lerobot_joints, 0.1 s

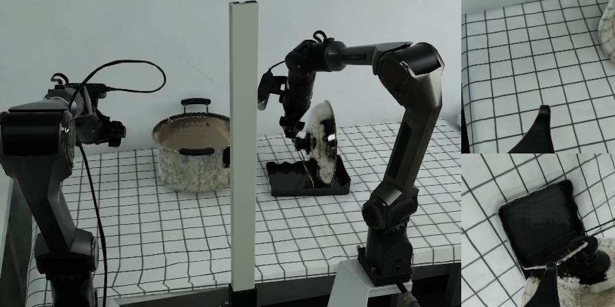R joints 26 82 -61 -21 51 -27, 330 -214 195, 46 -9 -88, 77 -46 45, 64. L joints -9 64 -41 -10 27 13, 308 231 211, 67 -17 -72, -27 -96 -3, 72. Camera -843 211 793, 85 -20 -48, -23 -97 0
{"right_j1.pos": 25.6, "right_j2.pos": 82.5, "right_j3.pos": -60.7, "right_j4.pos": -20.6, "right_j5.pos": 50.6, "right_j6.pos": -27.2, "right_grip.pos": 64, "left_j1.pos": -8.5, "left_j2.pos": 63.6, "left_j3.pos": -41.4, "left_j4.pos": -9.8, "left_j5.pos": 27.3, "left_j6.pos": 13.2, "left_grip.pos": 72}

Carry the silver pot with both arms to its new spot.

{"right_j1.pos": 32.1, "right_j2.pos": 81.3, "right_j3.pos": -62.1, "right_j4.pos": -23.7, "right_j5.pos": 52.9, "right_j6.pos": -11.9, "right_grip.pos": 68, "left_j1.pos": -10.1, "left_j2.pos": 73.3, "left_j3.pos": -51.7, "left_j4.pos": -12.5, "left_j5.pos": 32.3, "left_j6.pos": 15.8, "left_grip.pos": 66}
